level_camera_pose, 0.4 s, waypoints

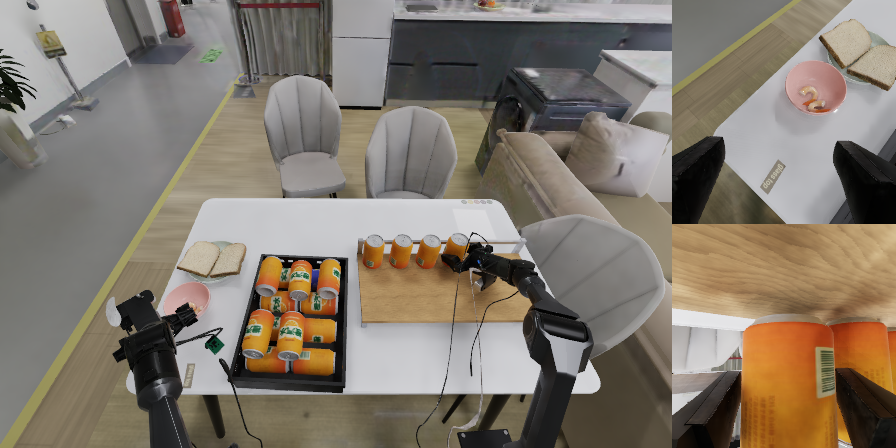R 391 787 653, -47 49 73, -84 1 -55, 66. L -385 666 328, -43 75 51, 77 1 64, 83. Camera 895, 1 71 70, 100 -1 0
R598697413453549573416501445066 L404667332457575551577501564083

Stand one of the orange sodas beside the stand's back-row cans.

R598696413453549573416501445025
